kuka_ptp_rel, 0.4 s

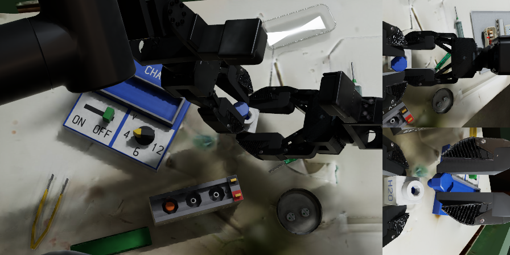R joints -74 -55 127 -81 -57 -25 24, 415 -155 28, 20 79 -57, 97 -24 1, 42. L joints -69 18 -86 -85 31 34 -47, 411 -133 106, -16 -60 -79, -97 26 0, 23. Camera 139 7 857, 31 -8 -95, -2 -100 8

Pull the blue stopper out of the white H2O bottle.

R: PTP_REL {A1 0.07, A2 0.08, A3 0.06, A4 0.24, A5 -0.40, A6 0.04, A7 0.47}
R: GRIP(55.5)
L: PTP_REL {A1 2.56, A2 4.46, A3 -2.12, A4 -0.93, A5 -2.28, A6 -5.80, A7 0.11}
L: GRIP(9.2)
